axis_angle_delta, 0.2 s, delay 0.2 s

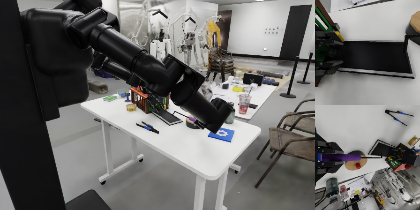R 471 -383 96, 63 58 -52, 70 -13 70, 20. L 553 -11 36, 45 -10 -89, -86 19 -46, 40. Camera -326 -869 542, 66 66 -36, 70 -71 0

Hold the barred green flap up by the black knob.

right position: -2.4 -0.8 -0.7; rotation: 0.47 0.68 -0.56 9.1; gripper: 0.0
left position: -1.7 0.4 3.0; rotation: -0.87 0.43 0.22 0.2; gripper: 4.1
